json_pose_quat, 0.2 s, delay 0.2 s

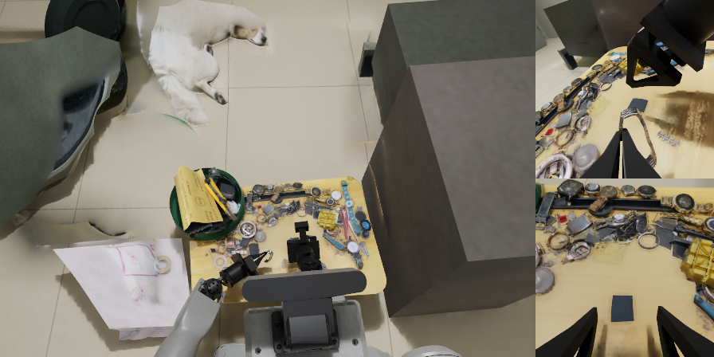R 483 -71 81, 72 5 -69, 5 -100 -1, 51. L 435 55 101, 53 -81 -24, -84 -47 -27, 2. Camera 6 55 1504, 45 -2 -89, -8 -100 -1
{"right": {"position": [0.483, -0.071, 0.081], "rotation": [0.015, -0.920, -0.023, -0.390], "gripper": 0.051}, "left": {"position": [0.435, 0.055, 0.101], "rotation": [0.212, 0.632, -0.469, 0.579], "gripper": 0.002}}

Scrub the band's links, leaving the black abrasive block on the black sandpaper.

{"right": {"position": [0.488, -0.068, 0.059], "rotation": [0.010, -0.930, -0.024, -0.366], "gripper": 0.052}, "left": {"position": [0.423, 0.062, 0.100], "rotation": [0.218, 0.607, -0.454, 0.615], "gripper": 0.000}}
